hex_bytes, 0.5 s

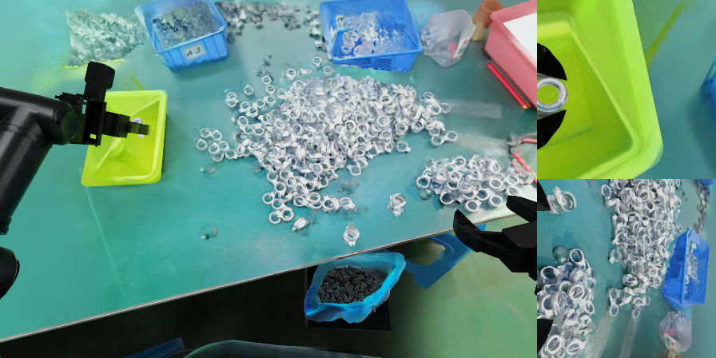R 346 577 211, -18 56 81, 97 -2 23, 94. L -403 677 493, 14 86 48, 96 0 -29, 29. Camera 698, -7 90 43, 100 8 0

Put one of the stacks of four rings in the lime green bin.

8008008008008008000008117FC7F07F38078118E3
